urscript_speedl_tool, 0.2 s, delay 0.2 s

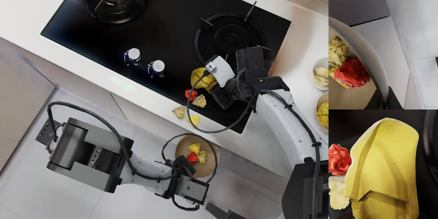R 156 761 256, -34 89 31, 71 3 70, 35. L 57 877 20, 24 95 22, -70 32 -63, 5. Camera 813, 0 97 24, 100 0 0

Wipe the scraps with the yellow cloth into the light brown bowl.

speedl(in_tool([-0.041, -0.113, -0.004, -0.01, 0.03, -0.01]), a=5) # right
rq_move(175) # right
speedl(in_tool([-0.118, 0.023, -0.010, -0.01, -0.17, -0.57]), a=5) # left
rq_move(252) # left
